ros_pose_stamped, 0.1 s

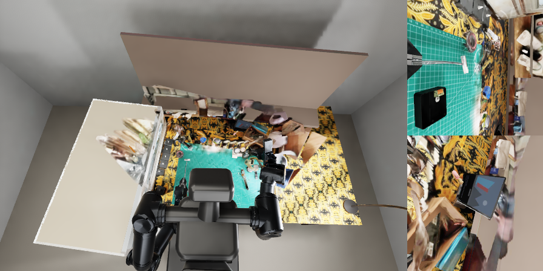R 461 -317 157, 78 24 -58, 28 -96 -2, 107. L 240 150 32, 92 -8 -39, -9 -100 1, 1. Camera -46 25 1405, 41 0 -91, 3 -100 1
right_pose: {position: {x: 0.4609, y: -0.3173, z: 0.1566}, orientation: {x: -0.880, y: -0.122, z: -0.452, w: 0.074}}
right_gripper: {position: 0.1066}
left_pose: {position: {x: 0.2404, y: 0.1499, z: 0.0323}, orientation: {x: 0.833, y: -0.034, z: 0.552, w: 0.027}}
left_gripper: {position: 0.0015}

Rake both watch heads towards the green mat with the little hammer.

left_pose: {position: {x: 0.2419, y: 0.1464, z: 0.0264}, orientation: {x: 0.831, y: -0.042, z: 0.554, w: 0.031}}
left_gripper: {position: 0.0000}
